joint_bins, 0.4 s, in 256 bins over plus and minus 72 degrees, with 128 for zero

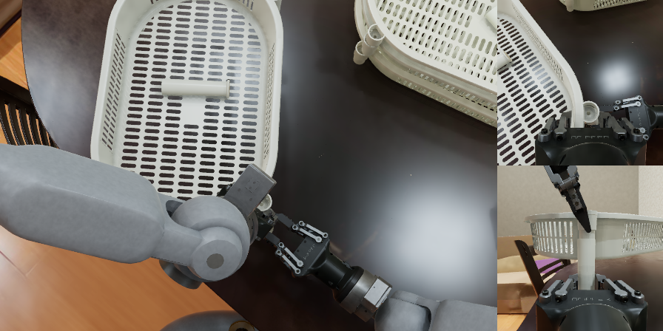R joints -25 34 -84 101 37 46 19, 334 -31 121, 57 82 -4, 82 -57 -6, 26. L joints -39 -65 91 -126 -148 12 -55, 347 -22 203, 32 -20 -93, -59 -81 -2, 42. Camera 171 -17 1194, 23 1 -97, 6 -100 0

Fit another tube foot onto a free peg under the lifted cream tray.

82 131 186 120 123 128 100 0 128 128 128 128 128 128 129 0
